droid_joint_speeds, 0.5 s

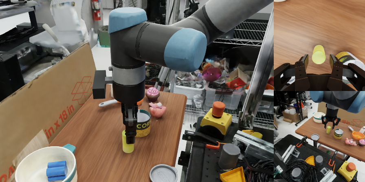R joints -194 -77 121 -134 -90 -40, 493 15 64, 0 0 -100, 43 -90 0, 47. Camera 305 454 461, 31 -81 -50, -93 -36 0

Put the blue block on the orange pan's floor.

[0.00, -0.06, -0.04, 0.10, 0.00, 0.00, 0.45]
